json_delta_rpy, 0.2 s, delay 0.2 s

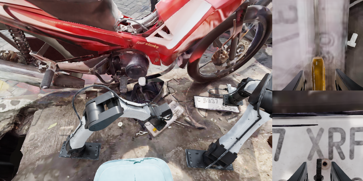R 358 -567 41, 14 -9 -99, -11 -99 7, 29. L 184 -105 60, 9 -33 -94, -73 -66 17, 37. Camera -80 -6 834, 55 7 -83, 7 -100 -4

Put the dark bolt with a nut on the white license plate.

{"right": {"position": {"x": -8.9, "y": 29.4, "z": 20.6}, "rotation": {"roll": 2.1, "pitch": 2.8, "yaw": 5.1}}, "left": {"position": {"x": -3.0, "y": 28.8, "z": 23.1}, "rotation": {"roll": 1.6, "pitch": 1.6, "yaw": 4.9}, "grip": 0.39}}
